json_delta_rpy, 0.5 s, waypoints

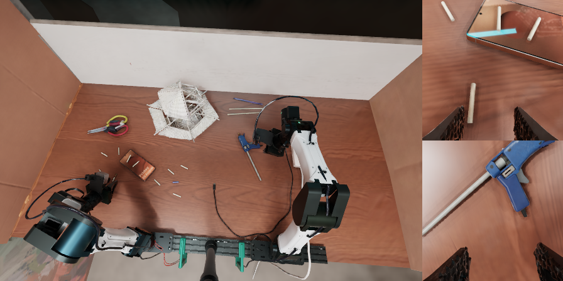R 402 -210 120, 14 22 -96, 98 -20 9, 51. L 220 454 37, 75 -21 -63, -23 -97 5, 35. Camera 66 9 914, 40 3 -92, 7 -100 0

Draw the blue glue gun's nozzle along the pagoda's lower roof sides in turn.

{"right": {"position": {"x": 45.7, "y": 7.8, "z": -27.2}, "rotation": {"roll": 1.1, "pitch": 4.3, "yaw": 20.0}, "grip": 0.52}, "left": {"position": {"x": 4.9, "y": 7.2, "z": 7.3}, "rotation": {"roll": 1.0, "pitch": -1.9, "yaw": -0.3}, "grip": 0.25}}
